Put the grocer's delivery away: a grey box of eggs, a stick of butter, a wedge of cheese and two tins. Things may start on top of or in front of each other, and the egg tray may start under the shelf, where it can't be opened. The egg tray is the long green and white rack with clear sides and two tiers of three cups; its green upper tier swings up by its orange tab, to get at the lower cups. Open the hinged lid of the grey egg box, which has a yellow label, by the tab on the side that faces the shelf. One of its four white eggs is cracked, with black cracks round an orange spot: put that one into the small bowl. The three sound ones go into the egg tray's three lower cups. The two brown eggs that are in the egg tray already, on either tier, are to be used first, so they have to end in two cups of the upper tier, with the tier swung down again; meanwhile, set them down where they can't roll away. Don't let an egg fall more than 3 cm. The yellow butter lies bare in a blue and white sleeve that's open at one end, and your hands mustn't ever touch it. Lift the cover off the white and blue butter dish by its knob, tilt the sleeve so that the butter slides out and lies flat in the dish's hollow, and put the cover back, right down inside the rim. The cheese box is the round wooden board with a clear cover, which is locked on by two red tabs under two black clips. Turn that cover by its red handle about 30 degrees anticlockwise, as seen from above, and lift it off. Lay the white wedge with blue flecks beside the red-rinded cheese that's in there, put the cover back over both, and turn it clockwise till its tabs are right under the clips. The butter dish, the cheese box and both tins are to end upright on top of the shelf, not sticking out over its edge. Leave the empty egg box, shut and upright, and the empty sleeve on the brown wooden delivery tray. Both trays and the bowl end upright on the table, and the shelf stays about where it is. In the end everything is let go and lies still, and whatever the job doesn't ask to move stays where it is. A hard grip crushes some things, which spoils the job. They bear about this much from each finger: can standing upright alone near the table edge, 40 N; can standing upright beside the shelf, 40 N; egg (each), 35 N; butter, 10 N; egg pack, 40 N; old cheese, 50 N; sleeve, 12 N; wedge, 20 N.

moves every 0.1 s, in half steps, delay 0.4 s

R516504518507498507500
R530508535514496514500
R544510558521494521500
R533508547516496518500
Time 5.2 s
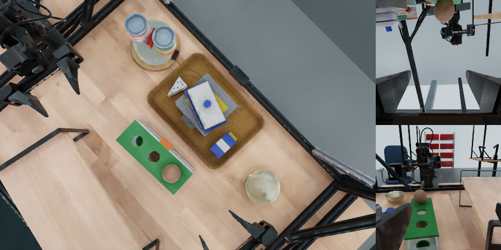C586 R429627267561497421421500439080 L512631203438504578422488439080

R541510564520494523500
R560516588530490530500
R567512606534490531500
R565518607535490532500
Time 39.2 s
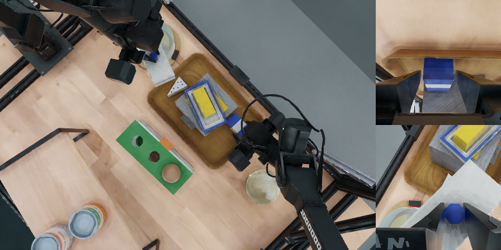C586 R479635296547587483466500406017 L536674257456577546428500431050

R578500436 L499440490501504501500
R589494425 L493446459501508501500
R592490425497500500490 L487450434503512503500
R580492433 L483458404503516503500
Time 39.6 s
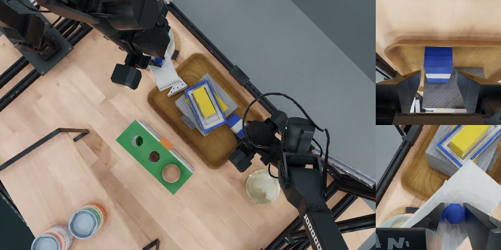C586 R483635292546587482465500406017 L536669257456578546428500431050

R571496440 L480460390504516504500
R551510457 L481464383503518503530
R537520472499500499490 L481464383503518503530
R517530489 L481464383501518504519
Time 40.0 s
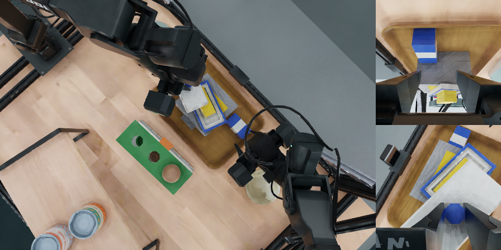C586 R499635280546587482465500406017 L535659250458576549424500434050

R506532494 L483462384503518506500
R500522500 L486464398503516506500
R500506500 L490468411503514503500
L494476438501510501500
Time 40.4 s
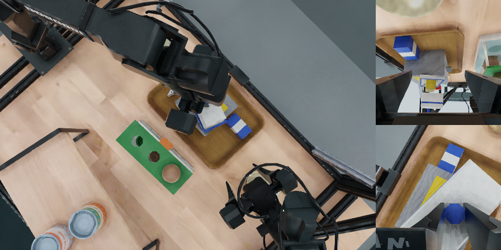C586 R510637270546587481465499406017 L530650225463574557416500445078

L494482458501506501500
L499488482
L497494494
hold
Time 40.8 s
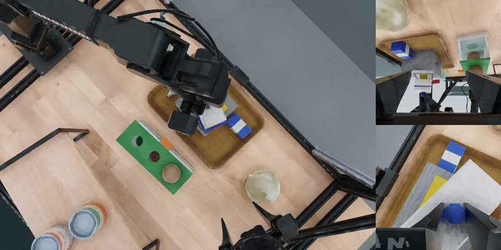C586 R511641270547587481465499406017 L528643207467572561412499453079

hold
hold
hold
R500514500
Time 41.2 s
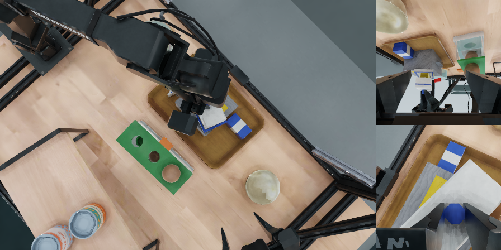C586 R511641270547586481465499406017 L527641201469571563410499456079

R501526501
R500526500
R500518500
R501510501
R503508503
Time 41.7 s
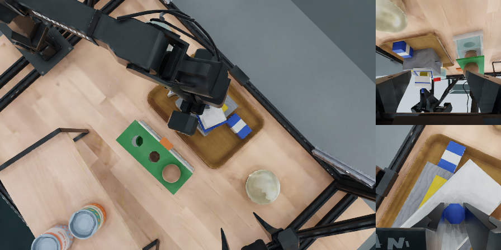C586 R511641270547586481465499406017 L527641201469571563410499456079

R501504504
R497504506
R496506501
R496504499
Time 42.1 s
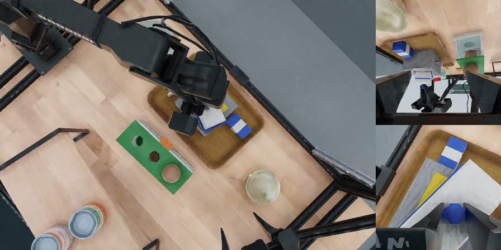C586 R511645270547586481465499406017 L527641201469571563410499456079

R500504497
R501508499
R501504501500498500528
R501504501500498500528
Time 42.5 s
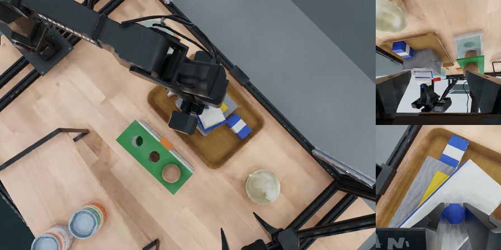C586 R510646271547586481465499406017 L527641201469571563410499456079

R500504503500500500523
R500502503501500501506
R499504501
hold
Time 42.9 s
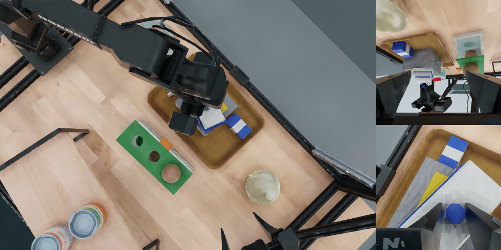C586 R511646270547586481466499406029 L527641201469571563410499456079

hold
R499484501
R497462500
R493446501499500496500 L494498520496500499500
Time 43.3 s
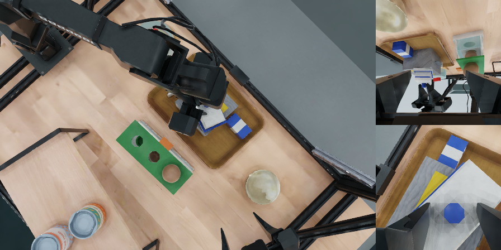C586 R511646270547586481466498406044 L527641201469571563410499456079

R489442503497502492500 L490496541492502497500
R459458516496502487500 L482494572487500493500
R431470524493502484500 L476492595483500492500
R405486533490502479500 L472492610480500492500
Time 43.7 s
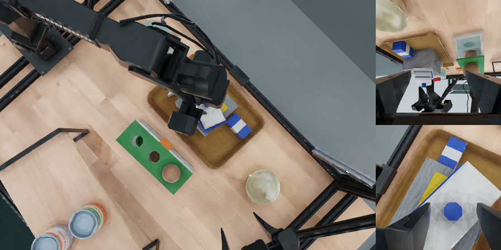C586 R510644270546587482466498406044 L527641201469571563410499456079

R393494537490504476500 L472494616479502490500
R387500540491504475536 L471496617479500490500
R387504540491504475536 L472496616479500490500
R386510538490504473524 L471498615479500490500
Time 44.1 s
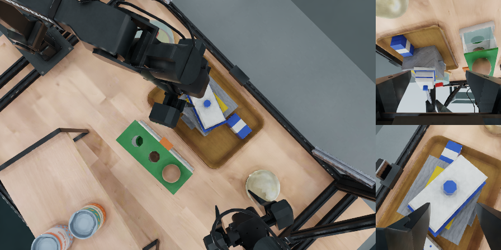C586 R500635274554581478465498406044 L523639217473579555410499457079

R386512538490504476506 L471500615479500490500
R387514537490504476500 L472506613479500490500
R388514538491504475500 L472510610479500490500
R401516534493504479500 L478518593483502492500
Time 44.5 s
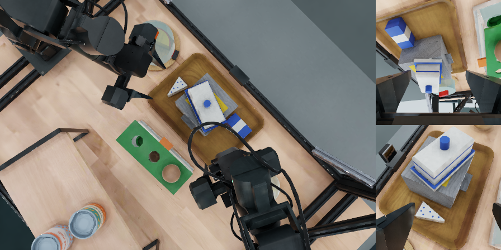C586 R477635282566570472462499407076 L517639241479588543409499458079

R414518530493504484500 L482526575486502492500
R439510521494502489500 L489532545489500494500
R459508516497500492500 L494532523490500496500
R482500507 L497518508
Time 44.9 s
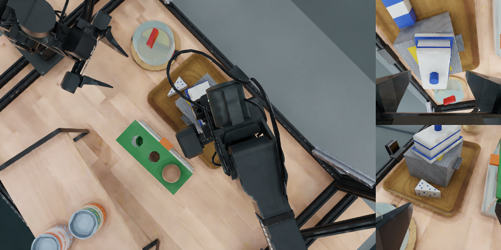C586 R454638289576556466459499409079 L511641263485594529409498458079

R494502503 L499506501
R500496500 L500498500
hold
hold
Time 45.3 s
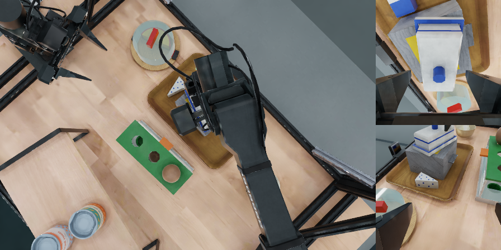C586 R443640293580547463458500409079 L509647272489597522409499458079

R500496500
R500496500
hold
hold
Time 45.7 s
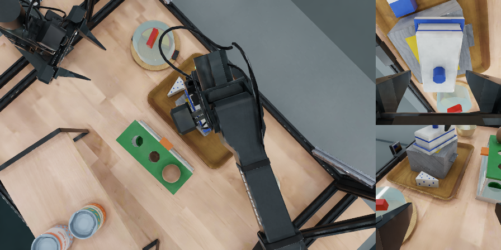C586 R443640294580547463458500409079 L509647272489597522409499458079

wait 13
L497514500501500501500
L497524503
L496534501
L499536501
L500534500
L500526500
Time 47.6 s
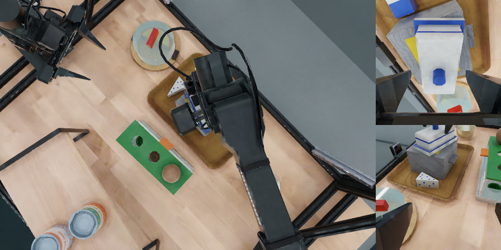C586 R443640294580547463458500409079 L509648272489597522409499458079

L499516499
L500514500
L500506500501500499472
L500502500501500499472
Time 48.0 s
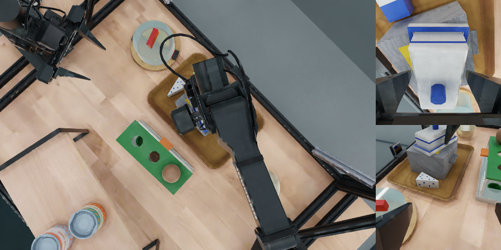C586 R443640294580547463458500409079 L509655272489597522409499458079

L497500500500500500483
L500498500500500500485
L500496500501500501485
L501498501500500500485
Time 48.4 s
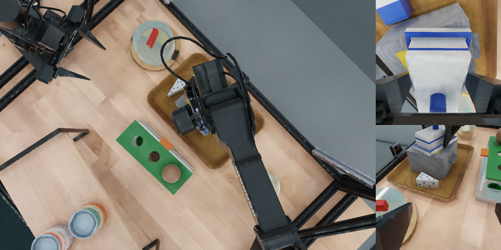C586 R443640294580547463458500409079 L509658272489597522409499458069

L500480497
L500460497
L500444480
L497436466501498501490
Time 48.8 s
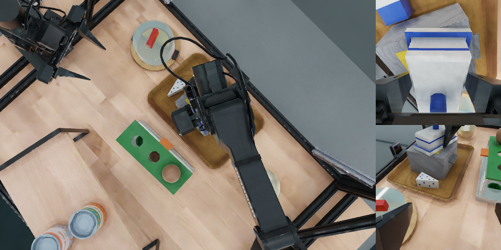C586 R443640294580547463458500409079 L509658272489597523409499458068

L491442429500496500490
L487448402
L477462387500496500490
L473468383500494500490
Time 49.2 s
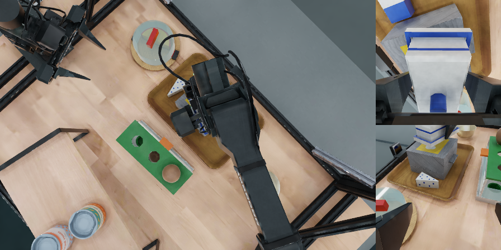C586 R443640294580547463458500409079 L509650269489597522409499458068

L470476383
L464478383499496501490
L457480384
L453480386501496501490
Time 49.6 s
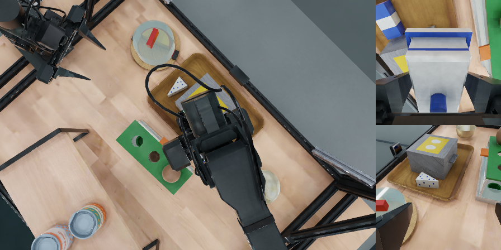C586 R443640294580547463458500409079 L505640250488597522411499455068

L446480387500496500490
L443480390499496501490
L436480394499496501490
L431480397
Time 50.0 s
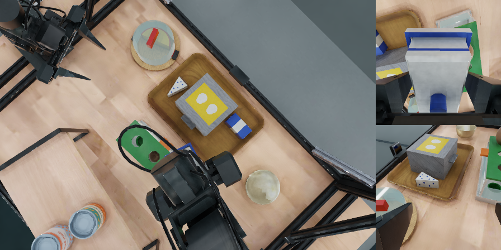C586 R443640294580547463458500409079 L497635227487597521412499453068

L423480404500496500490
L418482407500496500490
L411486417499496501490
L405488420499496501490
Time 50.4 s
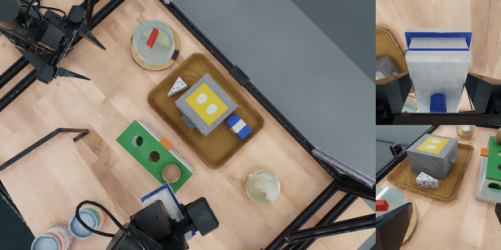C586 R443640294580547463458500409079 L487632208487597521413499450068

L405500437
L411514448500496500490
L431534468
L449548480
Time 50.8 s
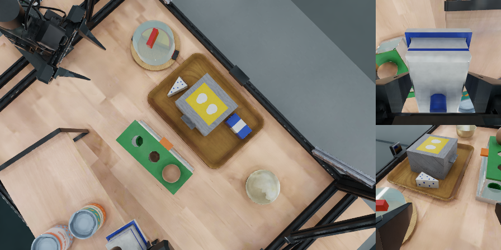C586 R443640294580547463458500409079 L468628187486597521415499447068

L472552492500498500490
L487552496
L497540500
L500526500
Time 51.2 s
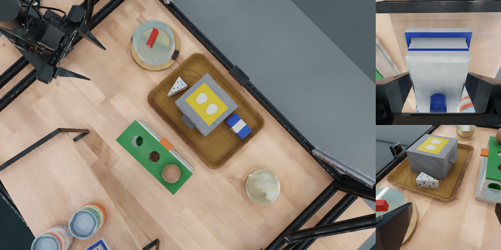C586 R443640294580547463458500409079 L452633177485597520416499445068

L500510500
hold
hold
hold
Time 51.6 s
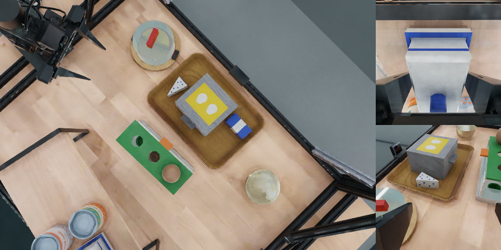C586 R443640294580547463458500409079 L449641177486597520417499445068

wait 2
L500500500501500501514
L500502500500500500513
L500478500500500500511
L501454501
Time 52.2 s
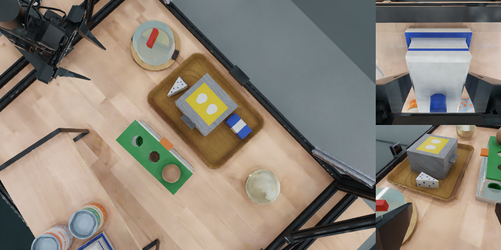C586 R443640294580547463458500409079 L449643177485597520417499445068

L501428499
L504418499
L509428511503510503500
L514444523504518507500
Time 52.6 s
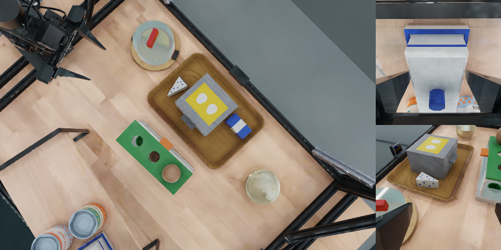C586 R443640294580547463458500409079 L449641177485597520417498445079

L533468552506530508500
L547480578507536513500
L557502599510542513500
L561516609510548513500
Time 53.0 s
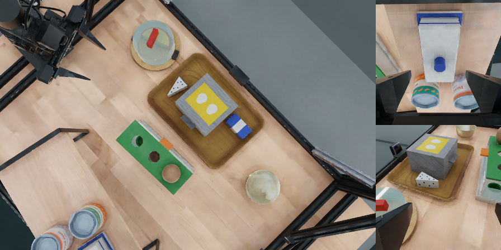C586 R442640294580547463458500409079 L450625178485596522415498447079

L564530612511550511485
L562536610510550510485
L560544607508550506490
L558544609507550504500
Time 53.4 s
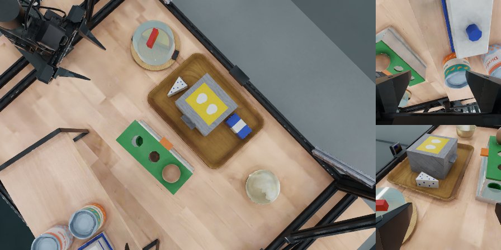C586 R442640294580547463458500409079 L459623194484593532405493471079

L558550609504548501500
L557554607501548499500
L555560603499548496500
L553564600496550496500
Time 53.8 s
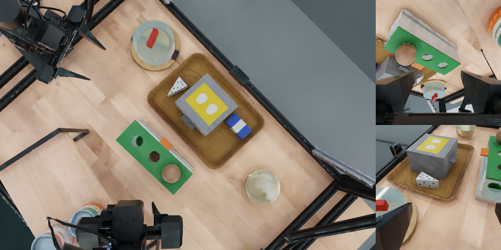C586 R442640294580547463458500409079 L472630217491590543401488505065

L550568597494550494500
L550572595494550494500
L544570578493542493500
L537570562492538494500
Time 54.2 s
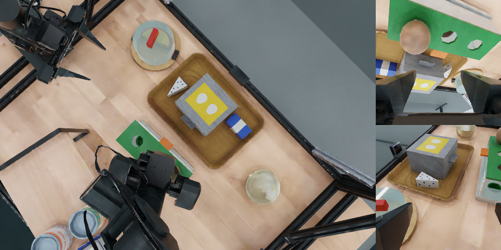C586 R443640294580547463458500409079 L483641238507590544408489537065

L524556538493526496500
L517542523496518496500
L507520510499508499500
L503506503
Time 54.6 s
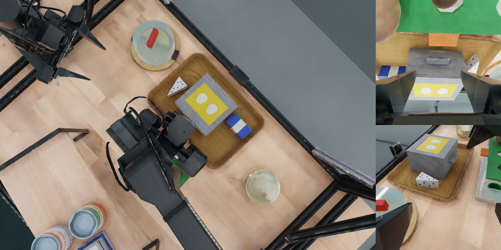C586 R443640294580547463458500409079 L492655255524591534424496565065

hold
hold
hold
hold
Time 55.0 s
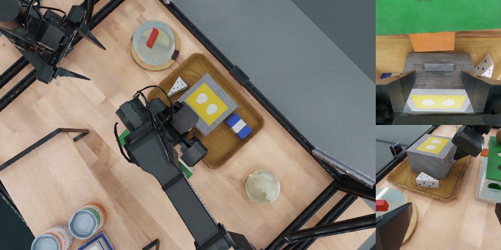C586 R443640294580547463458500409079 L495663259530591529431499573065

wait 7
L504514504
L509524508
L510528510500502500500
L510528510
L507522507
L506518506
L503510503500500500495
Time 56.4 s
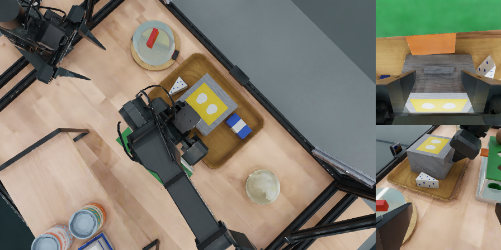C586 R443640294580547463458500409079 L496665260530591529432499573065

L501504501500500500495
L501502501500500500495
L500500500500500500495
L500502500500500500495
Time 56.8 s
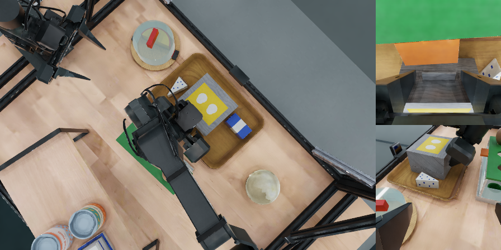C586 R443640294580547463458500409079 L497669262530591529432499574064

L499500501500500500495
L500502500500500500495
L501500501500500500495
L500498500500500500495
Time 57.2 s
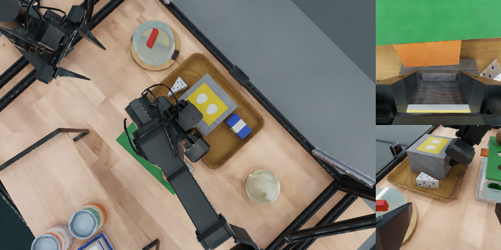C586 R443640294580547463458500409079 L497669262530591529432499574058

L501498501500500500495
L501502499500500500495
L499500499500500500495
L500500500500500500495
